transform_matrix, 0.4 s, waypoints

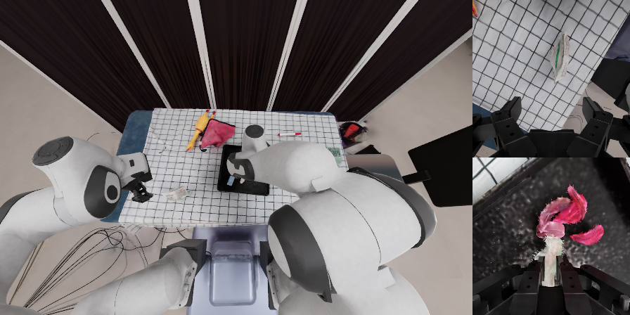R 502 -79 37, 0 -1 -100, -62 -79 1, 13. L 309 331 263, 0 0 -100, -89 -46 0, 75. Camera 194 -15 852, 38 1 -92, 3 -100 0
right matrix: 0.787 -0.617 -0.004 0.502 -0.617 -0.787 -0.012 -0.079 0.004 0.012 -1.000 0.037; gripper: 0.013
left matrix: 0.459 -0.888 0.002 0.309 -0.888 -0.459 -0.005 0.331 0.005 0.000 -1.000 0.263; gripper: 0.075

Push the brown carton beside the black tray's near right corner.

right matrix: 0.782 -0.624 -0.006 0.500 -0.624 -0.782 0.003 -0.078 -0.006 0.001 -1.000 0.037; gripper: 0.038
left matrix: 0.460 -0.888 0.000 0.309 -0.888 -0.460 0.003 0.332 -0.002 -0.001 -1.000 0.264
